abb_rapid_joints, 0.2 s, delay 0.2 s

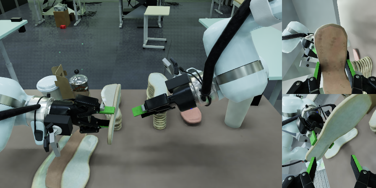R joints 17 -8 14 -141 93 127 -76, 380 20 181, -2 91 -41, 68 -28 -67, 76. L joints -33 -11 23 -153 -91 103 -115, 367 99 177, -1 -100 -10, 16 9 -98, 55. Camera -81 16 562, 83 0 -56, -1 -100 0
T_ROB_R: MoveAbsJ [17.2,-8.0,14.3,-140.6,92.6,126.5,-76.2], vmax, fine, tool0;
T_ROB_R: g_MoveTo 75.7;
T_ROB_L: MoveAbsJ [-33.1,-10.5,22.6,-153.3,-90.9,103.3,-114.8], vmax, fine, tool0;
T_ROB_L: g_MoveTo 55.1;

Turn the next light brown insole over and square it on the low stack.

T_ROB_R: MoveAbsJ [20.4,-3.8,12.9,-147.2,116.7,111.1,-59.0], vmax, fine, tool0;
T_ROB_R: g_MoveTo 75.9;
T_ROB_L: MoveAbsJ [-33.3,-7.9,23.8,-153.9,-95.2,97.4,-120.2], vmax, fine, tool0;
T_ROB_L: g_MoveTo 15.5;
